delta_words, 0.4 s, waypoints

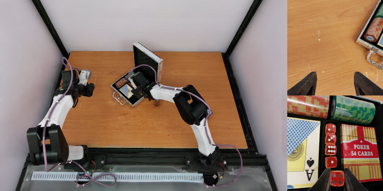R -45 905 609, -28 74 61, 70 -28 66, 15. L -302 799 546, 15 72 68, 97 2 -23, 46. Camera 952, -1 85 52, 100 1 0

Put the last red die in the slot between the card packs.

R left 13 down 7 near 12 tipnear 3 ccw 1 tipleft 4 close 15 L down 1 away 1 cw 1 open 1
